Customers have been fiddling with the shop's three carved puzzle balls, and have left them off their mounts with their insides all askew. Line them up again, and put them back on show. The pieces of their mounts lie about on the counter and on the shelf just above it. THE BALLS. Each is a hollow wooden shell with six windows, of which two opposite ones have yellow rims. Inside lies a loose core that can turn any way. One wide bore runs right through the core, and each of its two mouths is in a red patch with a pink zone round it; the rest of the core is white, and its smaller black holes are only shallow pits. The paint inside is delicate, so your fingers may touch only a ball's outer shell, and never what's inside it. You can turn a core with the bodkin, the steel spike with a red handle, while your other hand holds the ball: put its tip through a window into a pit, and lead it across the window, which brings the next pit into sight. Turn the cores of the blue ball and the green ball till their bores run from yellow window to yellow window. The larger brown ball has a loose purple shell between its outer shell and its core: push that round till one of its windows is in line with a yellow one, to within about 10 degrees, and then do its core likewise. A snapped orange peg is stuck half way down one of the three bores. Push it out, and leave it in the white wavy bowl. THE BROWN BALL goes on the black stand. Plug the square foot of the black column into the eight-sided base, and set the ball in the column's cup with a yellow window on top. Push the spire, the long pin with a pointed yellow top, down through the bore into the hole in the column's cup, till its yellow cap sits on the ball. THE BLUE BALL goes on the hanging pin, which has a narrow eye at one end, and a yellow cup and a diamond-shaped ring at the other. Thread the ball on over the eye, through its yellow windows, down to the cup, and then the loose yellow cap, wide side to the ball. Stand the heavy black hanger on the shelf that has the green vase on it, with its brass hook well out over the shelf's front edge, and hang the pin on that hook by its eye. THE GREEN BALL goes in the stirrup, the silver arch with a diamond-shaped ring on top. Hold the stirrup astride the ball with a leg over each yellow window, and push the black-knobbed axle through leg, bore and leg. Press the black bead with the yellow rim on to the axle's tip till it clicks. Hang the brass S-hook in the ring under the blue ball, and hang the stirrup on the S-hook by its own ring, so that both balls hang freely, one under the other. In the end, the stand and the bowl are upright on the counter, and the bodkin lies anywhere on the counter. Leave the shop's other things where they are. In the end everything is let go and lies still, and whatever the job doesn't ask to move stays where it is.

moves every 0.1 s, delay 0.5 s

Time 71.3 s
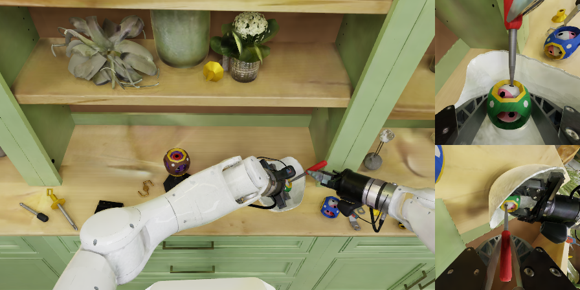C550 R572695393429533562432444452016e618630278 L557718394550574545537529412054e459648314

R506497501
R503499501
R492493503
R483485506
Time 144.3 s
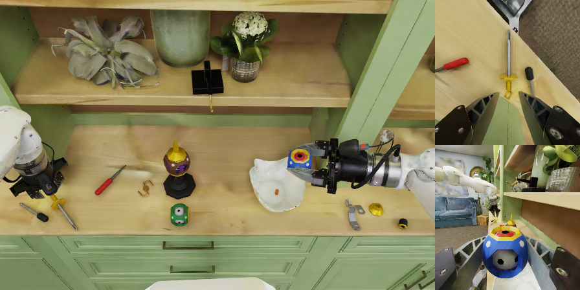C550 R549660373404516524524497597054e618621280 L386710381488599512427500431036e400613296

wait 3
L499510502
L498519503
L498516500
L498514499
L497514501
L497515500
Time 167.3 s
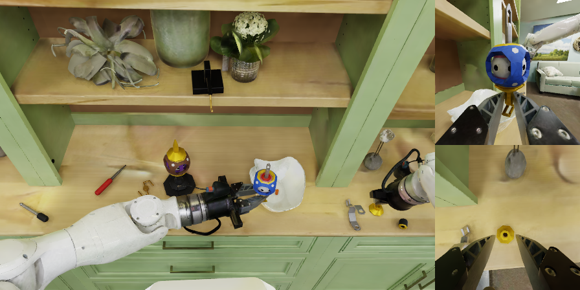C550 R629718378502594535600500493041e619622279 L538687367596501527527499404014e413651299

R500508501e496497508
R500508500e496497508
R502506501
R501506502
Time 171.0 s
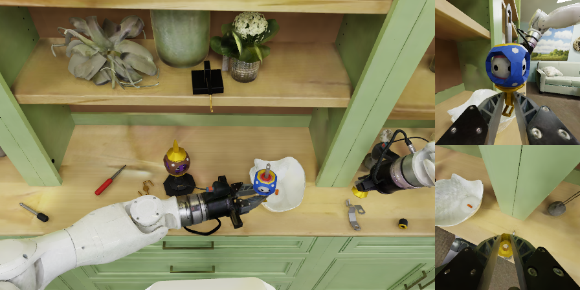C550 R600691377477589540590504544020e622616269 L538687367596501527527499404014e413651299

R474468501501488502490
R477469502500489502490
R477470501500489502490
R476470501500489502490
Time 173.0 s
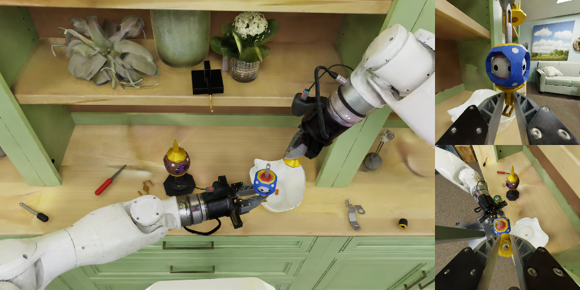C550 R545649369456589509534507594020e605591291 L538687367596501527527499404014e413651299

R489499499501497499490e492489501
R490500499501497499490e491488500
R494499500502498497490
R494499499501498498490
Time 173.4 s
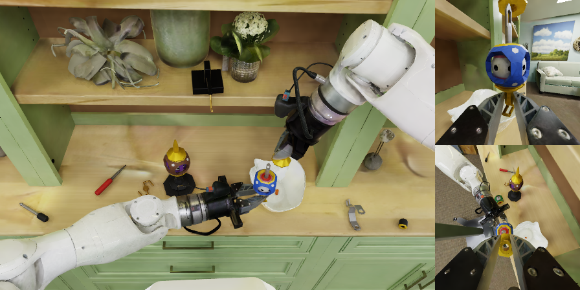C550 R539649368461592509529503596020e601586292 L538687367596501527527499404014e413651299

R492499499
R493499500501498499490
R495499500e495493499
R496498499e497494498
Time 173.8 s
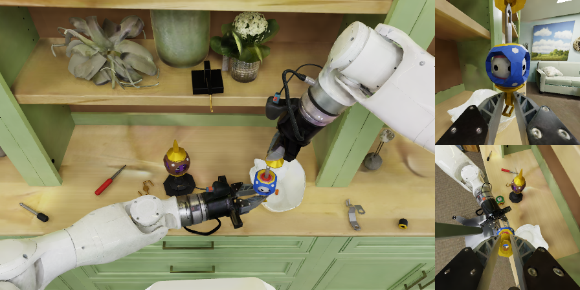C550 R535650368463592509526502596020e599584293 L538687367596501527527499404014e413651299

R500498500
R499497500
R499497501
R499497501
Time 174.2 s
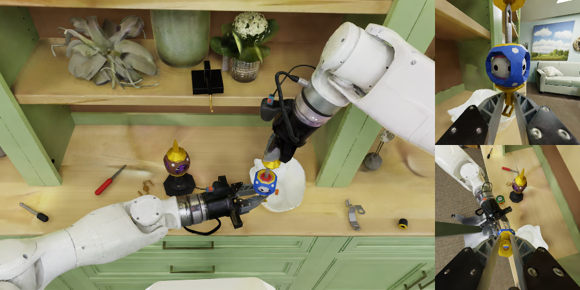C550 R533650367464593508525501597020e597583293 L538687367596501527527499404014e413651299

R499498500
hold
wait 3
R500502500
R500504500
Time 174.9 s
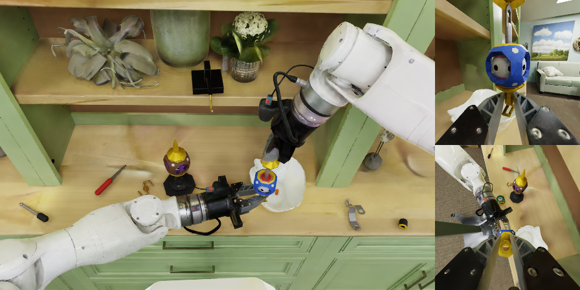C550 R533650367464593508524501597020e597582293 L538687367596501527527499404014e413651299

R501506500
R501508500
R500508500e497497500
R500508499e497496500
R502508499
R501508499
R500508499
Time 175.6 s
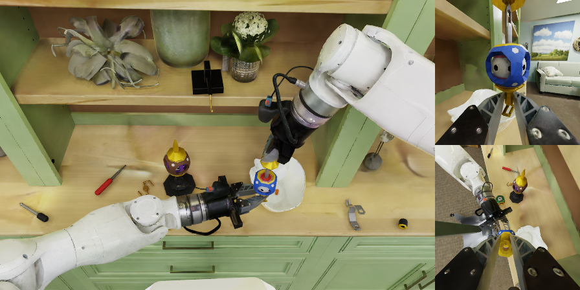C550 R533651368464593509524500597020e597582293 L538687367596501527527499404014e413651299

R500508499
R500508499
R501509499
R501509498
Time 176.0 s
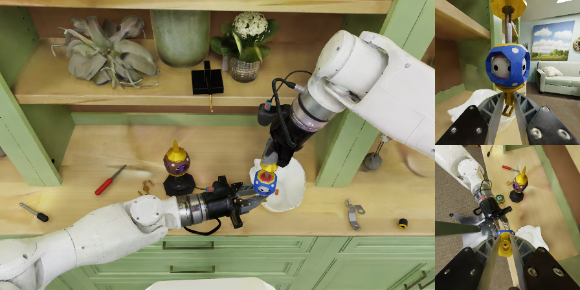C550 R533654368464593509524500597020e597582292 L538687367596501527527499404014e413651299

R501509498
R500509499e498498501
R501509499e497498501
R502508499
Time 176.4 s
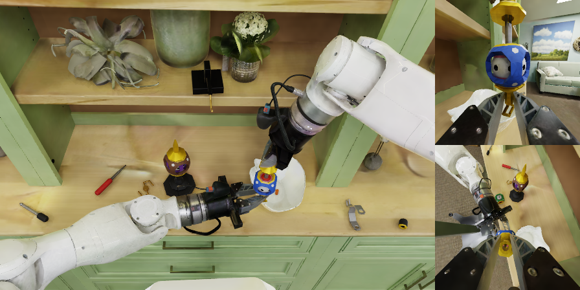C550 R533656368464593509524500597020e597582293 L538687367596501527527499404014e413651299

R501507499
R501507499
R501508499
R501509499
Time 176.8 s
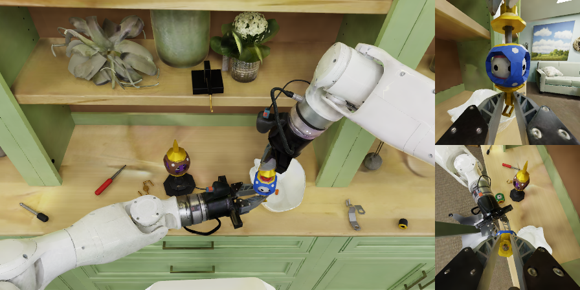C550 R533659367464593509524500597020e597583293 L538687367596501527527499404014e413651299

R501507499
R501506499
R501507499
R501506499499500499522
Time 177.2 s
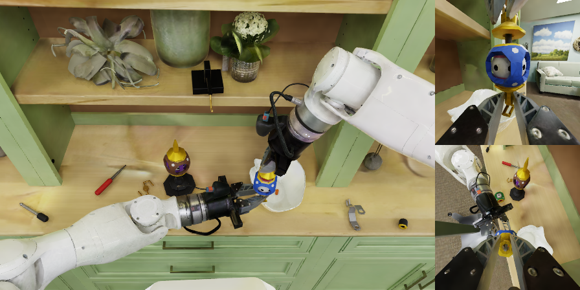C550 R533661367464593509524500597020e597583293 L538687367596501527527499404014e413651299

R501504499499500499522
R501502500499501500515
R501502501
R501502501
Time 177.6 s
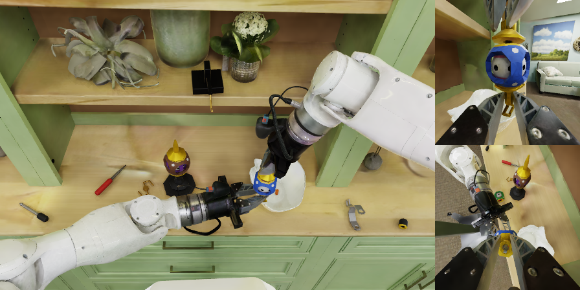C550 R533663367464593509524500597020e598583293 L538687367596501527527499404014e413651299

R502501501
hold
hold
hold
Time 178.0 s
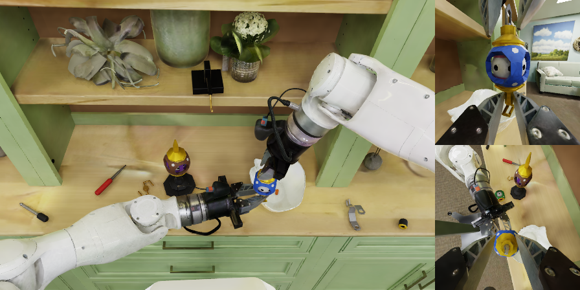C550 R533664367465593508524500597040e597583294 L538687367596501527527499404014e413651299

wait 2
R502493499
R505487499
R506482500
R506481500
R505481500503500500500 L486501502498496499490
R504481500504500499500 L473502504497492498490
R495484498506501500500 L465501506497489499490
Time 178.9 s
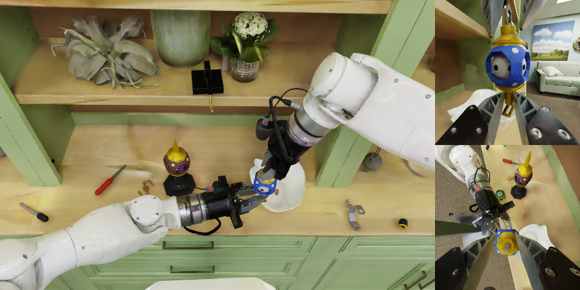C550 R534662366465593507524502597040e598583293 L538687367596501527527499404014e412651299

R486487497509501500500 L466496506498489499490
R481489495511501501500 L471490507500488501490
R479491494511501501500 L474487509502487502490
R478493494511501501500 L479479508503488502490
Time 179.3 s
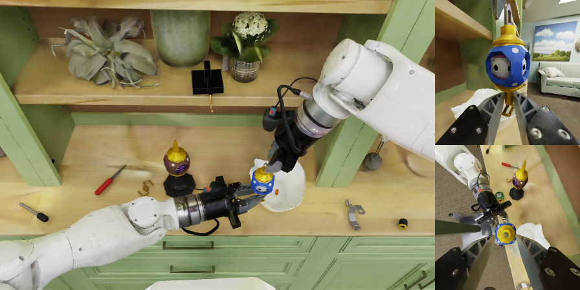C550 R537655367465593511525499597040e599581290 L533687368595501533533497406014e409650297

R477494495511501500500 L481475509504488503490
R477494494511501500500e503496490 L484470509504488502490
R478494494511500500500e502494490 L485468508503489502490
R481495495512501500500 L486467507502490501490
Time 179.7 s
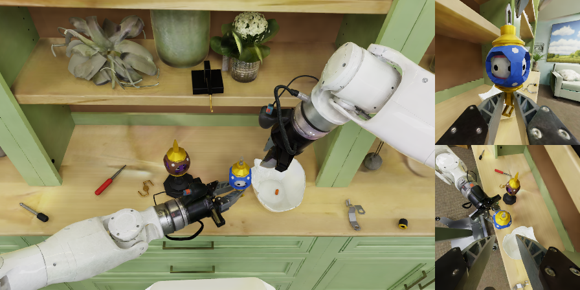C550 R531650367464590526530485594040e603582285 L520685372587502549549496413014e401648289

R480496495511501500500 L487467507501490500490e492495490
R485498494506499500500e497493496 L492479503501494499490e495500493
R487500494505499500500e495489495 L494482502501496498490
R490498498507501499500 L493484503499495499490
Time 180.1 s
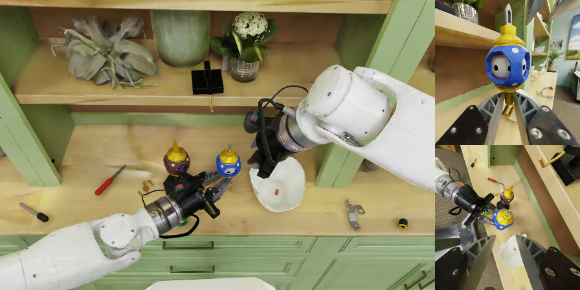C550 R523647367465584542534470589040e605582282 L513675376576504564564502424014e395644285

R488499495506500499500 L493481504500495499490
R489499495504500500500 L495483503501496499490
R489499495504500500500e493489496 L496490504500497500490
R490499496504499499500e492486495 L497492505500498500490
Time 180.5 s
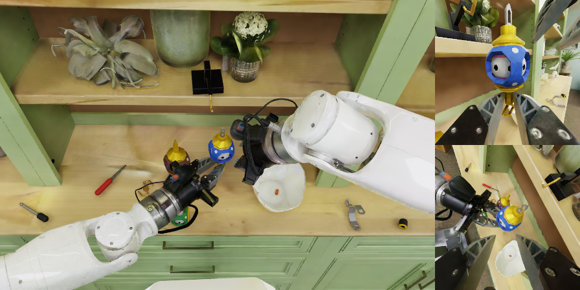C550 R518646367465578552537460584040e606581280 L508666378569503572572502431014e393641282

R493499496504499499500 L497493506500498499490
R493500497503500500500 L497494505
R493501496503500500500 L498494505500498500490
R492500496503499499500e493490497 L497494506
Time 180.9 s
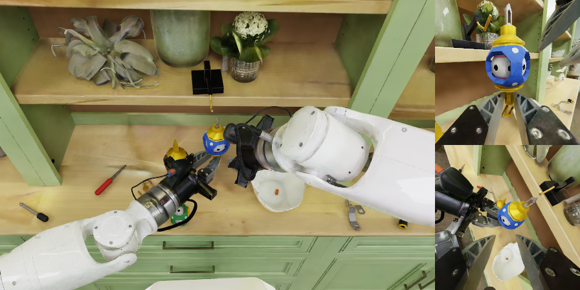C550 R514645367465573558540455580040e605579279 L506661380565503576576501435014e392640281

R492501495502499499500e492489496 L499494504501499499490
R496500497 L500496502
R498501497 L500498501
R498501497
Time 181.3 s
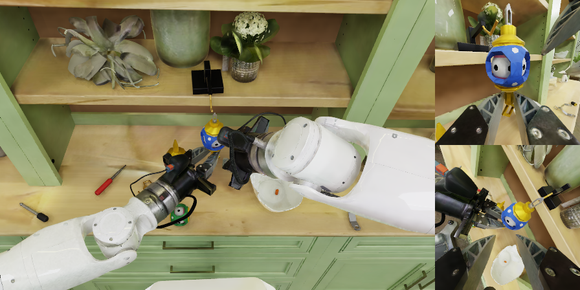C550 R513644367466570563541451577040e603576278 L504659382562503578578500438014e392640281

R498501497
R498501497
R498501498
hold
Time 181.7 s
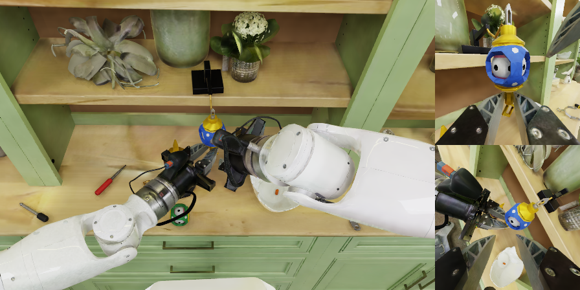C550 R511644367467569564540449576040e601574278 L504658383562502579579500438014e392640282

hold
hold
hold
L499501502
L499501504
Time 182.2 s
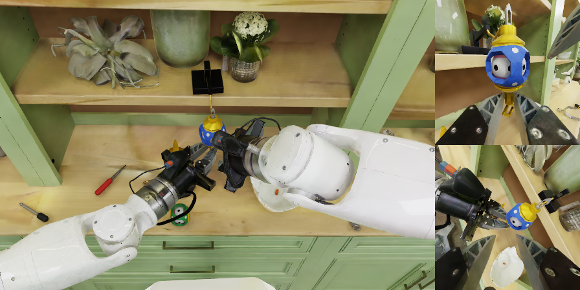C550 R511644366466569564540449576040e601574278 L504657383562502579579500438014e392640282

L500502504
L500502503
L500501502
L500502502
L501502502
L500502502
L500502502
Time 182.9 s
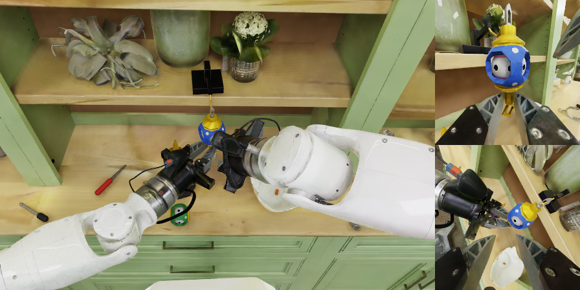C550 R511644366466569564540449576040e601574278 L504658384561502579579500439014e393640282

L500502502
L500502502
L500503502
L500502501
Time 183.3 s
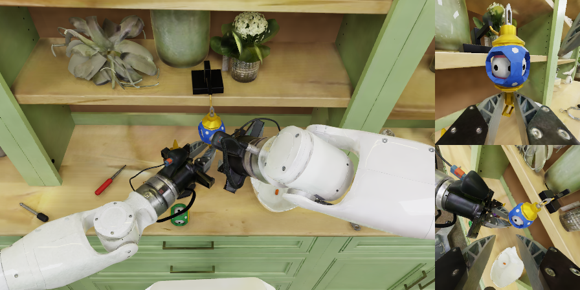C550 R511644366466569564540449576040e601574278 L503658385561502579579500439014e393640283

hold
hold
hold
L500503502499501501490
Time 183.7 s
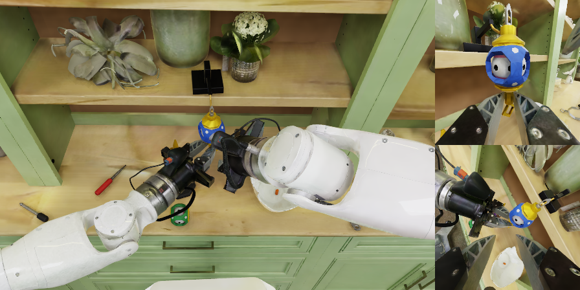C550 R511644366466569564540449576040e601574278 L503659386561501579579500439014e393640283

L500504505
L499503507
L500503506
L500502504
L500503504
L500503505
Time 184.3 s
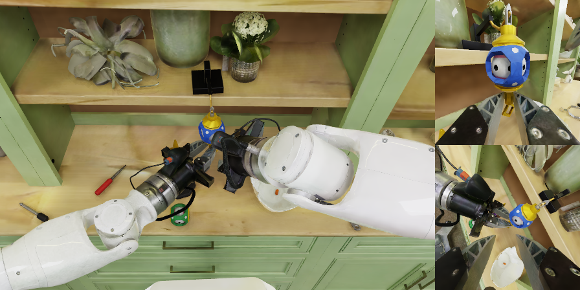C550 R511644366466569564540449576040e601574278 L503660387562503578578500438014e393640283

L500504504
L501504502
L501504500
L501504499
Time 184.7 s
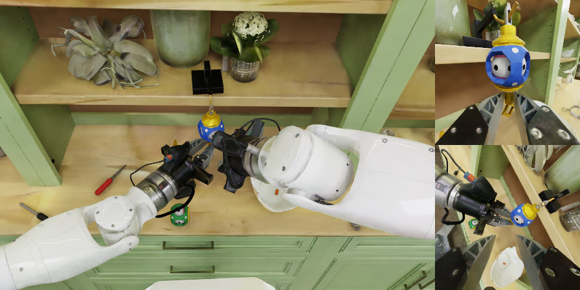C550 R511644366466569564540449576040e601574278 L503661389562502578578500438014e394641284

L501502500500500500527
L501501500500500500527
L500502500500500500520
L499502500
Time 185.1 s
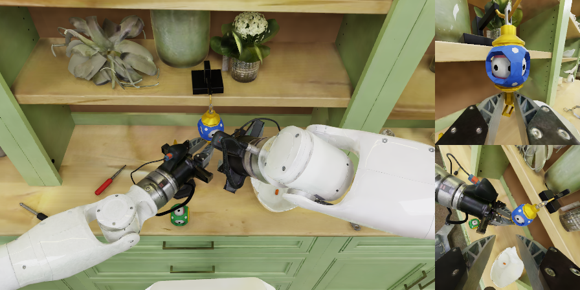C550 R511644366466569564540449576040e601574278 L503662391562503578579500438014e395641285

L499502500
L500502499
hold
hold
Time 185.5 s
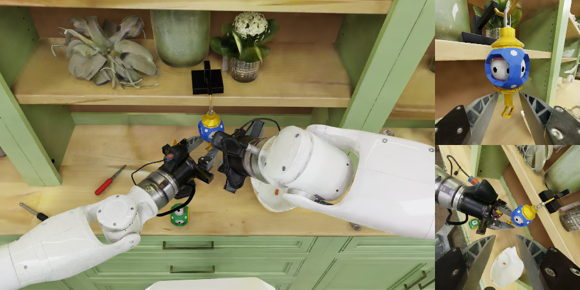C550 R511644366466569564540449576040e601574278 L503662391562502578578500438040e395642285

hold
hold
hold
R513507504501501497500 L495500493
R525513508501502494500 L489500487
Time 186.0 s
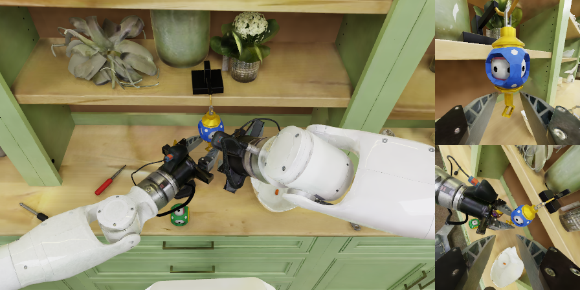C550 R511644366466569564540449576040e601574278 L503662391562502578578500438040e394641285

R531518508500503493500 L485500485
R531518508500503493500 L485500485
R531518508499503493500 L485502486498499501500
R532518509499503493500e498497497 L484505487497499501500
R533517510499503493500e497495497 L482508490495498502500
R534515512500503492500 L480513492493497503500
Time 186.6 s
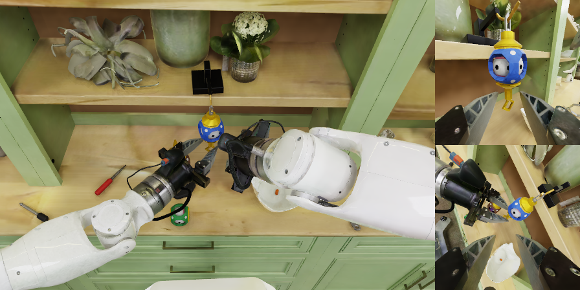C550 R518648369472570566537444574040e602575278 L500662387562502579579500438040e392640281

R533516511500503493500 L481514497492496504491
R533517509500503494500 L481516502491495505491
R533519507501503494500 L482514504491496505491
R532520506502503494500 L483513505491496504500
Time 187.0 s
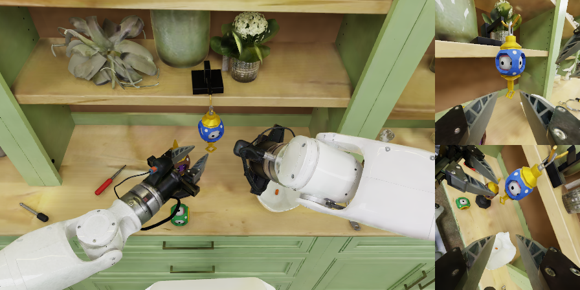C550 R530655372482573566532441574040e602575277 L493665381560507579580499439040e388637275

R531523503502503495500e501502500 L483513505491495504500
R529525500501502495500e501502501 L483514505491495505500
R530525498502502494500 L483513506491496505500
R529525498503502494500 L482513507492495504500
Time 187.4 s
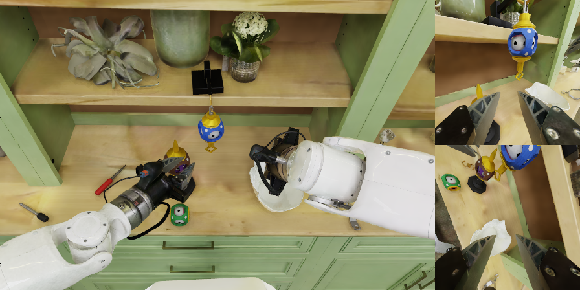C550 R542661376491573568528436572040e603575277 L485673380555523581583496445030e386634271

R528528495503502494500 L482514507492495504500
R528527494504502495500 L484515506491496504500
R527529492504502495496 L484513507491495505500
R527530492504502494500 L483513507491495505500
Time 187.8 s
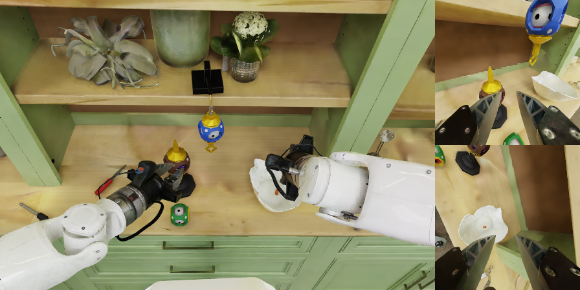C550 R554669378498569572525430567040e604577277 L479681381548539579587495450028e386633271

R526531490505502494494 L485513506491496504500
R526531489505503494500 L483514507491495504500
R525533488504503494500e503519515 L484514507491495504500
R525532489505502494500e502521516 L485514507491496504500e506507511
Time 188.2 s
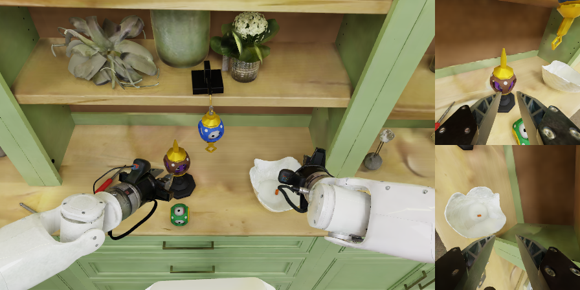C550 R565678378506563578520423561039e607583279 L470689383538553576591495458028e386632272

R527531489505502493495 L485514507491496505500e507507512
R530531489505504492495 L485516507491495504500
R530531490506504492494 L485516506491495504500
R528531491505503493500 L484515507491495504500
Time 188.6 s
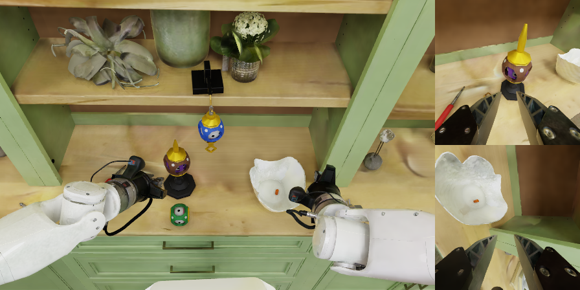C550 R574687376513554583515416552034e610590283 L463696384530566569593495465028e388633276

R519521493502502496500 L492507505495497502500
R517517495502502496500 L495507505496498502500
R518514498504502495500 L494511504495498503500
R520518495503503494500 L493511505495498502500
